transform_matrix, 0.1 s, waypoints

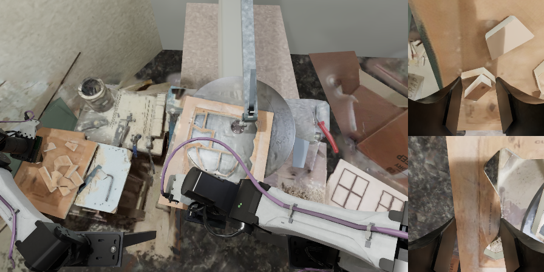R 110 -18 393, 8 39 -92, 98 -21 -1, 57. L 308 678 66, 19 -7 -98, -26 -97 1, 45. Camera 62 -6 1102, 31 1 -95, 1 -100 -1
right matrix: 0.199 0.977 0.079 0.110 0.894 -0.214 0.394 -0.018 0.401 -0.008 -0.916 0.393; gripper: 0.057
left matrix: 0.947 -0.261 0.188 0.308 -0.253 -0.965 -0.065 0.678 0.198 0.014 -0.980 0.066; gripper: 0.045

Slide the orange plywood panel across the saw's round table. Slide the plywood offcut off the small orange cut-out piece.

right matrix: 0.201 0.975 0.091 0.112 0.888 -0.221 0.403 -0.015 0.413 0.000 -0.911 0.396; gripper: 0.016
left matrix: 0.946 -0.264 0.187 0.308 -0.257 -0.965 -0.061 0.679 0.197 0.010 -0.980 0.067; gripper: 0.000
